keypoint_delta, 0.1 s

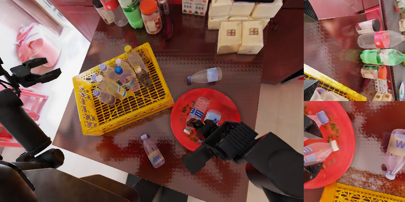R 32 630 43, -31 93 21, -57 -36 74, 47. L -565 496 338, 47 58 66, 81 1 -58, 103. Camera 731, -22 94 26, 97 22 0

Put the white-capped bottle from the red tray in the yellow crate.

R479510490520501501502511475
